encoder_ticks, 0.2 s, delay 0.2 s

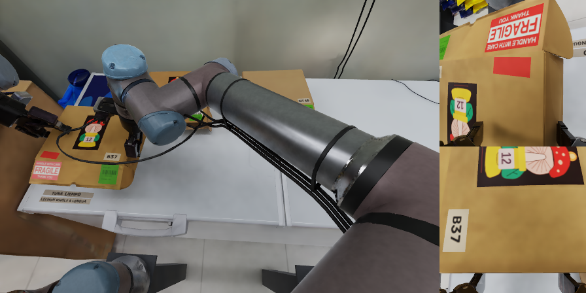R joints 131 -68 85 -117 -79 134, 385 279 216, 1 26 -97, 100 -2 0, 88. L joints 119 -83 100 -87 -120 36, 389 518 232, 0 -58 -82, 2 82 -58, 88. Camera 75 2 750, 50 5 -87, 6 -100 -2
3542,1269,3020,714,1150,3574,88,3397,1102,3184,1056,684,2456,88

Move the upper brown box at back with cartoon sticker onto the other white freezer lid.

3550,1356,3112,532,1155,3572,88,3413,1185,3310,856,681,2463,88
